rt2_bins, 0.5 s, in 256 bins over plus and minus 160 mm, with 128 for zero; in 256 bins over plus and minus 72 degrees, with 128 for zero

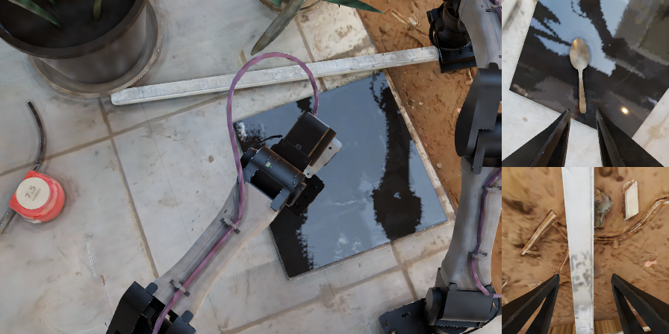R 431 -530 10, -5 -16 -99, -98 21 1, 70. L 290 -156 75, 12 -24 -96, -89 -46 0, 34. Camera 94 -8 1103, 23 -9 -97, -35 -94 0

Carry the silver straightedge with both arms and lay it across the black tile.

0 128 128 128 128 128 128 255 128 128 128 128 128 128 155
